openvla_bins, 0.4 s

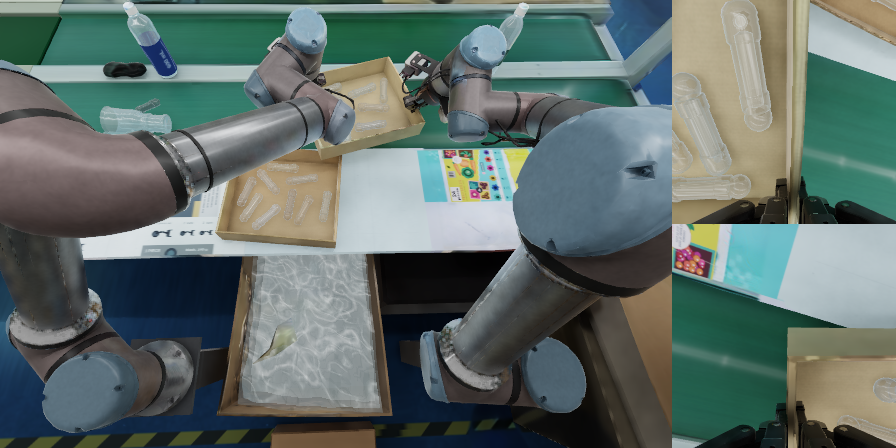R 226 -336 835, -15 -5 99, -95 29 -13, 9. L -101 -373 840, -16 -6 99, -95 29 -13, 9. Camera 777, 2 -36 -93

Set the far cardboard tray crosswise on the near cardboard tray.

121 130 127 129 123 117 0 120 144 121 128 124 117 0
